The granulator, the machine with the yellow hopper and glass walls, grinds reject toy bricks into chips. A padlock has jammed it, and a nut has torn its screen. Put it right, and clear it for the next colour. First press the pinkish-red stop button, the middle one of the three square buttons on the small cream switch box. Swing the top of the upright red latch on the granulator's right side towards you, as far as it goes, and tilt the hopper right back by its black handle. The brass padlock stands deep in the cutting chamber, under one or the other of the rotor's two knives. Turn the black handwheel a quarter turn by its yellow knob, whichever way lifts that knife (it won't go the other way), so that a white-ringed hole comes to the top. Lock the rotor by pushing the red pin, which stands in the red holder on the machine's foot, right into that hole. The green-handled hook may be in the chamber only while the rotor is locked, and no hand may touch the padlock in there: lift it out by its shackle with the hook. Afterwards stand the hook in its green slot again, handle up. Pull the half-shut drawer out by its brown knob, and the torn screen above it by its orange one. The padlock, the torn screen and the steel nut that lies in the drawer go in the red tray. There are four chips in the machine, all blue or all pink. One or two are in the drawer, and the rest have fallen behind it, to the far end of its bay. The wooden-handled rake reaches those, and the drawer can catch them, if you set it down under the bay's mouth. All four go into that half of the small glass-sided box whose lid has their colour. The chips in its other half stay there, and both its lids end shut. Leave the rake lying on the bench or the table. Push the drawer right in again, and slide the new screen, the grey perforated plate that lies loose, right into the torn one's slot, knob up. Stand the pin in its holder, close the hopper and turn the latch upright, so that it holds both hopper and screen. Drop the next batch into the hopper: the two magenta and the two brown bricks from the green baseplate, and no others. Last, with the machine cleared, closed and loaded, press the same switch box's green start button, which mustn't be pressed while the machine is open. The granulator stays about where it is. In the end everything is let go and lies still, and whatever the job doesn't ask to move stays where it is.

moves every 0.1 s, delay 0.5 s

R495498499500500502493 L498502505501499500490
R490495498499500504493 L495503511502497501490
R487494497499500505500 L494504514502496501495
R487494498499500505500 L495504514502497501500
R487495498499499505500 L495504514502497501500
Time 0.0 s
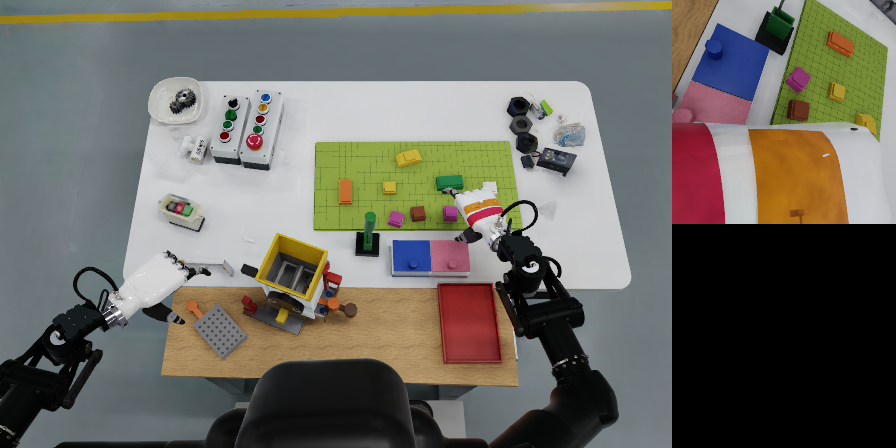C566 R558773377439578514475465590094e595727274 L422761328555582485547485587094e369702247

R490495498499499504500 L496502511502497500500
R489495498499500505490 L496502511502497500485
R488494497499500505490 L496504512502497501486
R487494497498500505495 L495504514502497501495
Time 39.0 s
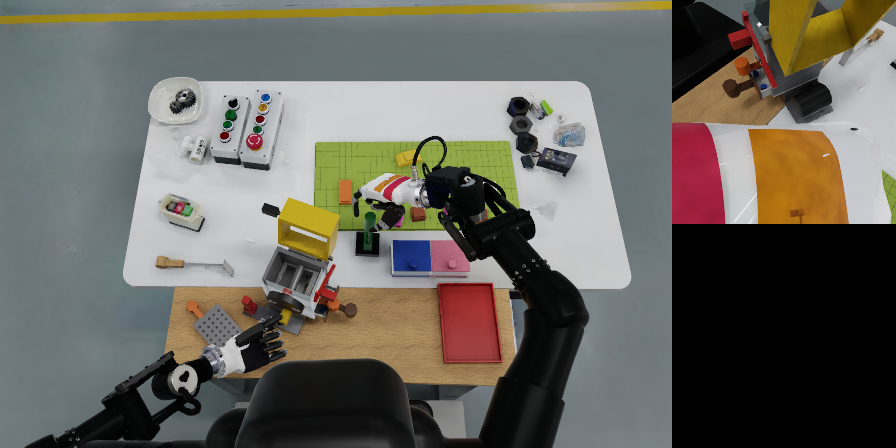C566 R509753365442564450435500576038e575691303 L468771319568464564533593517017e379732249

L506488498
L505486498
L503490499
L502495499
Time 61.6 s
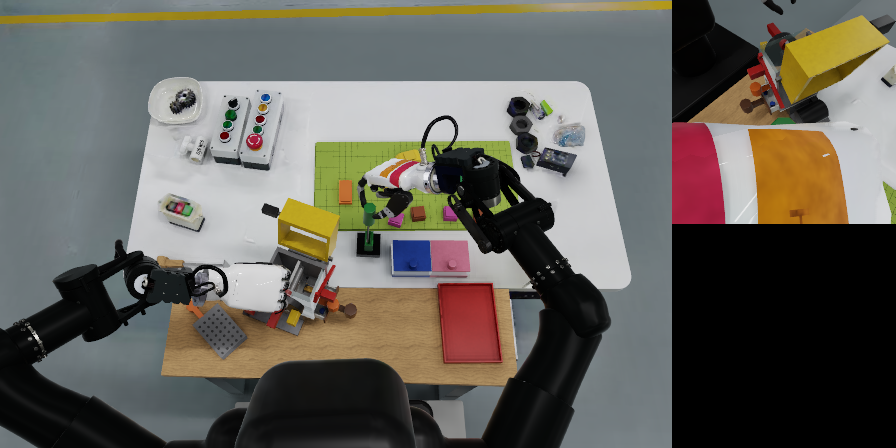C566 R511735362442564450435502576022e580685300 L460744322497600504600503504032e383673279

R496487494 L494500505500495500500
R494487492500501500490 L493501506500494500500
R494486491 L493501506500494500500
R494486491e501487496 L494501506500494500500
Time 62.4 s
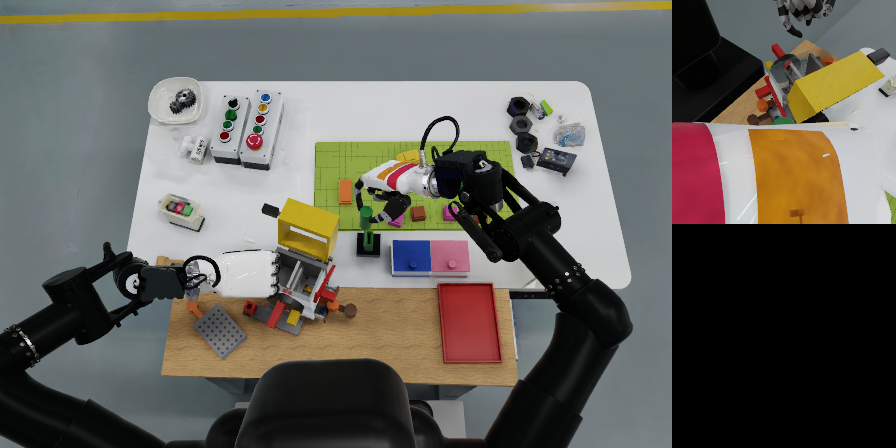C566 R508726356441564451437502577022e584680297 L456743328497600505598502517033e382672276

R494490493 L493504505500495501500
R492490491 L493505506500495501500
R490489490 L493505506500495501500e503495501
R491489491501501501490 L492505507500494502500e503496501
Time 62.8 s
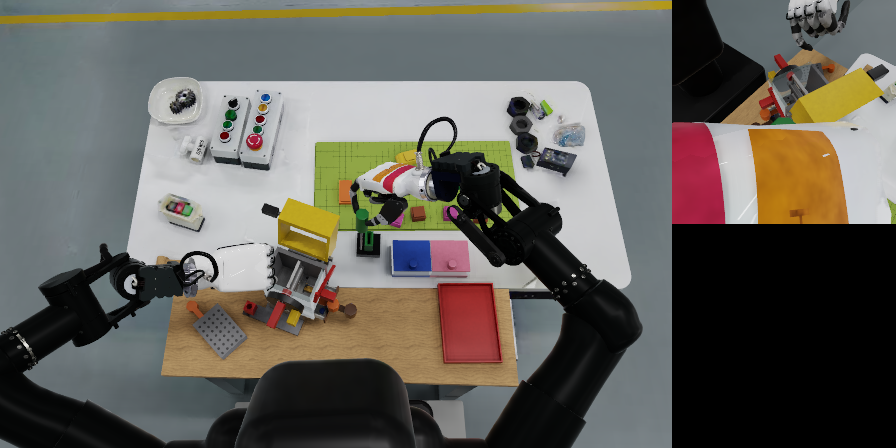C566 R506721352441564451437502578022e585676296 L454742331497600505597502525033e382672275

R491489491 L494502508500495502500
R491489491 L494504507500495501500
R490489491 L493506507500495501500
R492490493501501500490e498490497 L493506504499496501500
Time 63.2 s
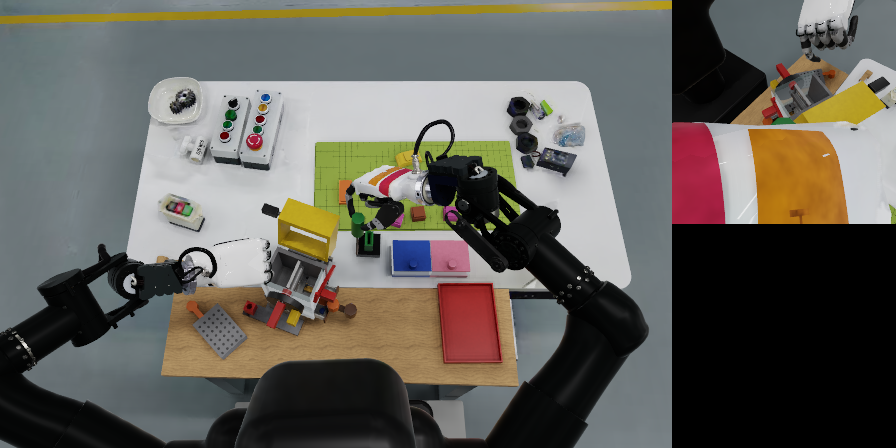C566 R504718349441564451438502578022e585674294 L452743333495600505595503531033e382672275

R491491492e498490497 L493507504499496502500
R490492492 L492509506499495502500
R489492490 L491510506499495502500
R489492490500501501490 L491511506500495503500
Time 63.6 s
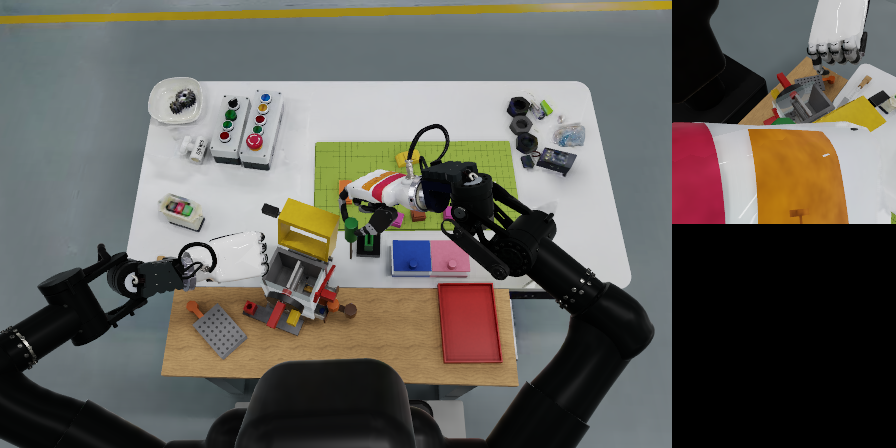C566 R501715345440564452438502579022e585672293 L450744336493600506592504538033e382671275

R488491490 L491510506500494503500
R489491490 L491510505499495502500
R488491490 L492510504499495502500
R490493492501500501490 L493509504499496502500
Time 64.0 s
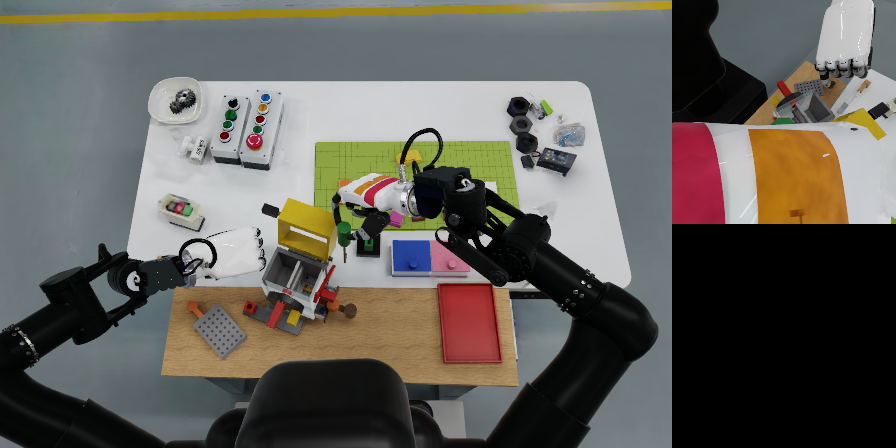C566 R498713342440564453439502580022e585669293 L447746339491599505590506543033e383671276

R489495492 L493510504499496502500
R487497491 L491512505499495502500
R485498490500501500490 L490513505499494502500
R485499490 L489514505499494502500
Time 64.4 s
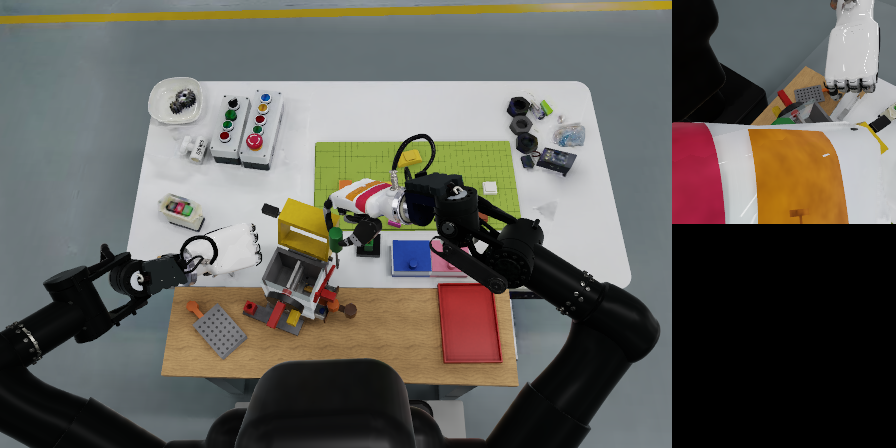C566 R494710338439564453440502580022e584667292 L444749342487599505586509550033e383672277

R485499491 L489514505499495502500
R486499491 L490514504499495502500
R486498490e491487497 L490513504499495503500
R489498493e492486496 L492510502499496502500
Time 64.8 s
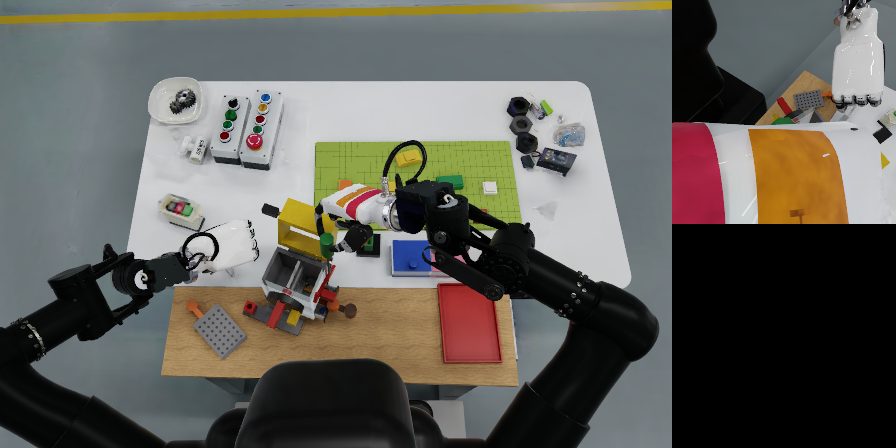C566 R490709335438564454441502581022e582666292 L442751344484599504583511555033e384672279

R493500496 L492511503500496501500
R494503497 L490513503500495501500
R494504496 L488515502499495502500
R494505497500501501490 L488514503499495502500
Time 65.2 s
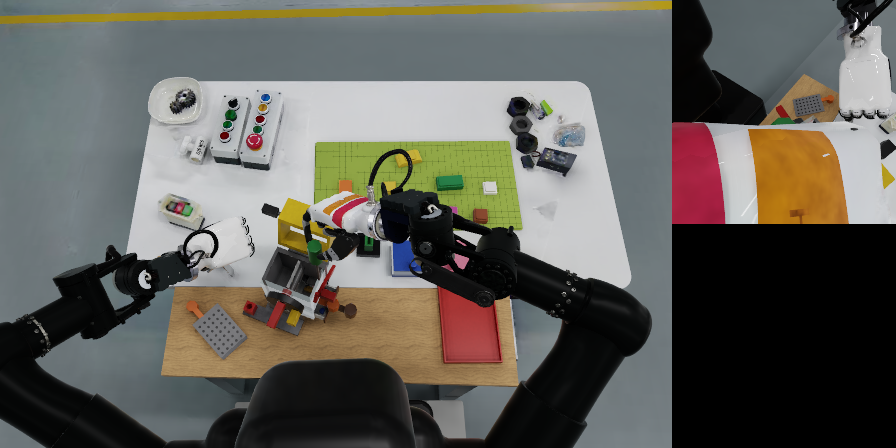C566 R485709332438564454442502581022e580664293 L438755347481598503578513561033e385673281

R494505497e495492498 L488514503499494501500
R495506496e494491497 L488515503499494501500
R495504497 L488515502499495502500
R495503497 L490513502499495502500
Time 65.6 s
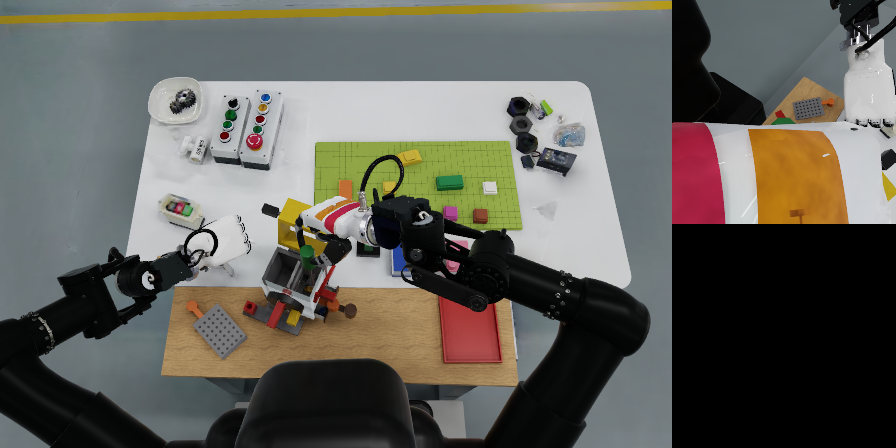C566 R483710330438564454442502581022e578661293 L435759349480598503575514565033e385674282

R496501498 L490513502499495501500e498509502
R497500499 L488514502500495501500e497509502
L485516500499494501500
Re496493497 L486515500499495501500
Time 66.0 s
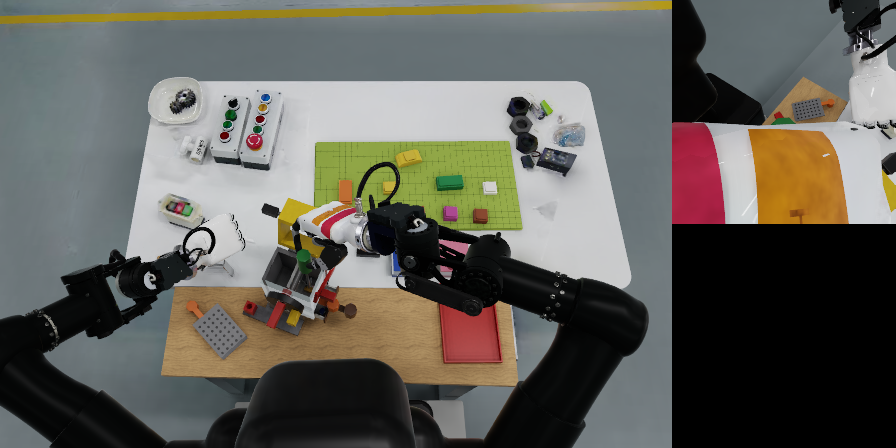C566 R481713329438564455443501582022e576660292 L431763351478598501569515570033e386676284

Re496492496 L488514501500495501500
R499498500 L488515501500495501500
L488515501499495501500
L488514501499495501500
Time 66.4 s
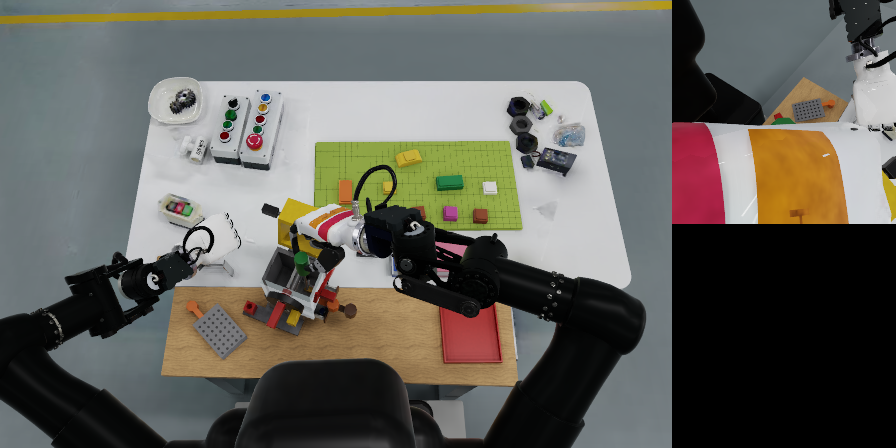C566 R480713328438564455442501582022e576659293 L428767353477597500564515575033e386679285

L488513501500495502500
L488514500500495502500
L488515499500495501500
L487515500500495501500
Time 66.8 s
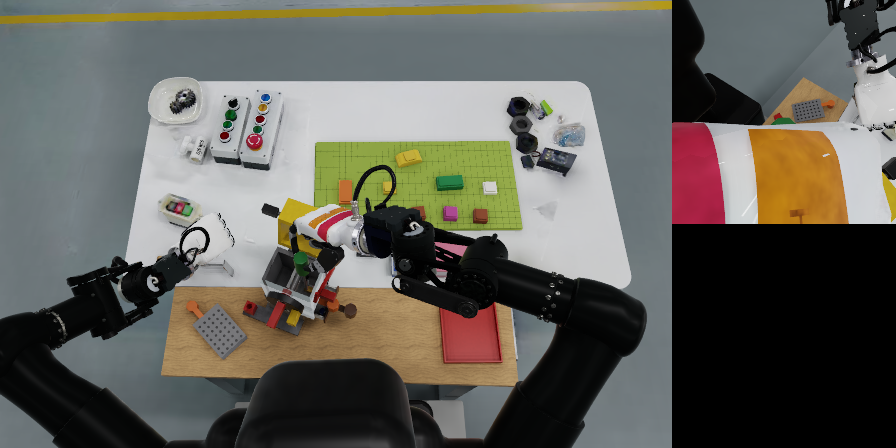C566 R480713328438564455442501582022e575658292 L424771355476597499559515579033e386681287

Re497495497 L487515500500495502500
Re497494497 L488514500500495502500
L488514499500495501500
L488514500500495501500
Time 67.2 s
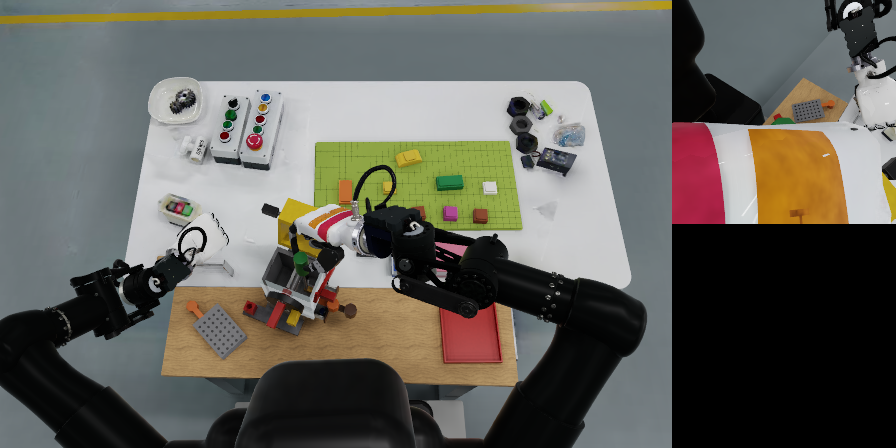C566 R480713328437564455442501582022e575658292 L420775356475597498553515583033e386683288

L492510499499497501500
L494509499499498501500
L493509499500497502500
L492510499501497502500
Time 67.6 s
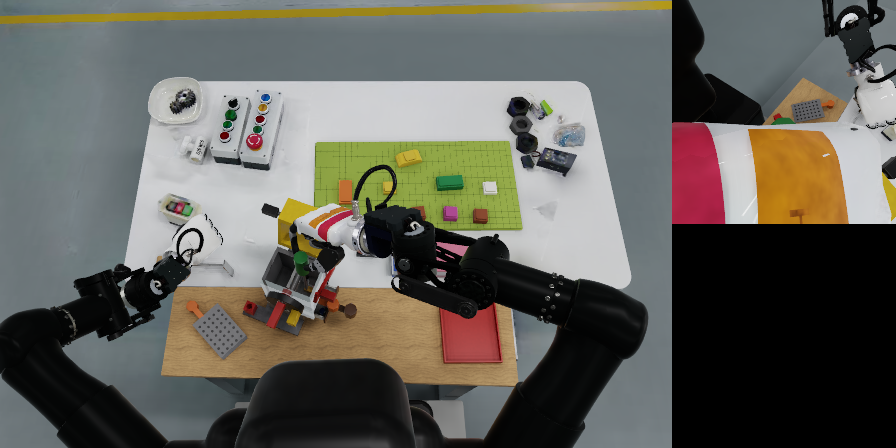C566 R480713328437564455442501582022e575656291 L415779357473596498547515587033e387686289

L493510499500497501500
L492509499500497501500
L493508500
L494507499500498501500
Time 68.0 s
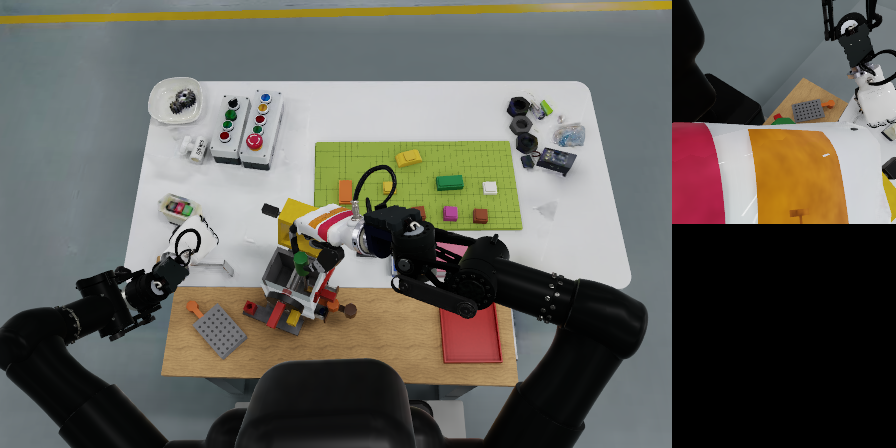C566 R480713328437564455442501582022e574656291 L413782358472596497543515589033e387688290

L495507499
L495506499500498501500
L495506499
L495506499500498501500
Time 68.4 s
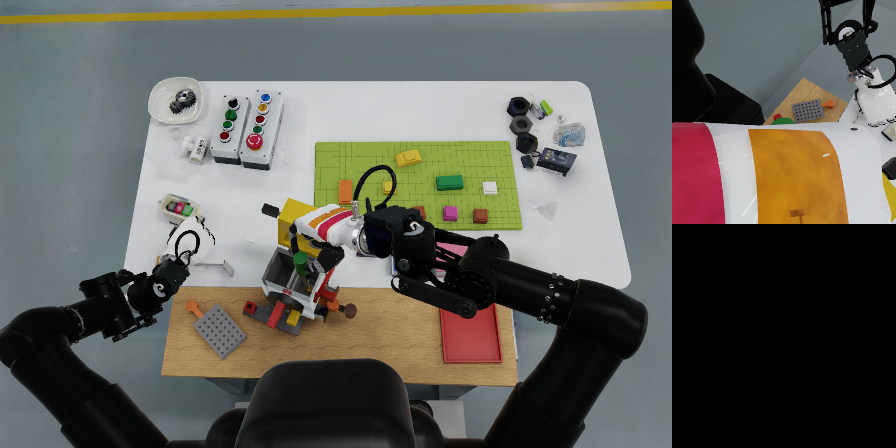C566 R480713328437564455442501582022e574656291 L410785358471596497539515591033e388690291

L496505499
L496505499500499501500e498506499
L496505499e498506498
L493507496499498502500
